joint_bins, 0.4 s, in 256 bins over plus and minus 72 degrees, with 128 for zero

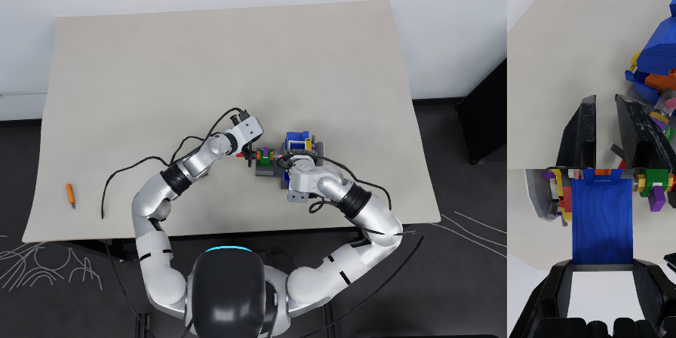R joints -85 -74 62 -17 -25 -33 75, 327 -144 213, 62 -5 -78, 8 100 0, 44. L joints -82 33 -61 17 -59 40 -11, 411 -51 181, 56 -64 -53, -82 -49 -28, 15. Camera -10 -36 1051, 34 0 -94, -1 -100 -1

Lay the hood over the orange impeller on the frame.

126 129 131 131 130 127 128 97 128 128 128 128 128 128 128 48
